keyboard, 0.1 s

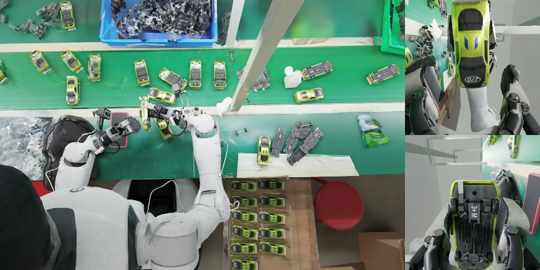R -225 919 259, -94 0 34, 0 100 0, 58. L -273 919 199, 85 0 52, 1 -100 -1, 77. Camera 1092, 0 99 15, 100 0 0

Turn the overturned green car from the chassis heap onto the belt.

R> x41 L> d11 k1
